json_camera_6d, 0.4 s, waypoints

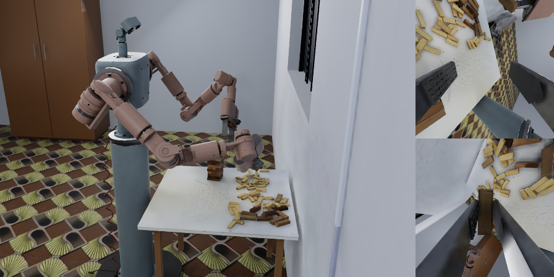R 197 114 1769, 22 39 89, -62 76 -18, 21. L 97 -3 1979, -9 89 -44, -37 -44 -82, 82. Camera 946, 0 -94 -34
{"right": {"position": [0.197, 0.114, 1.769], "rotation": [0.749, 0.518, -0.412, -0.625, 0.760, -0.179], "gripper": 0.021}, "left": {"position": [0.097, -0.003, 1.979], "rotation": [0.923, -0.091, -0.375, -0.375, -0.439, -0.816], "gripper": 0.082}}

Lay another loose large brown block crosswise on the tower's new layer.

{"right": {"position": [0.180, 0.052, 1.788], "rotation": [0.579, 0.739, -0.346, -0.783, 0.622, 0.019], "gripper": 0.010}, "left": {"position": [0.128, -0.019, 1.923], "rotation": [0.925, -0.189, -0.330, -0.366, -0.677, -0.638], "gripper": 0.082}}
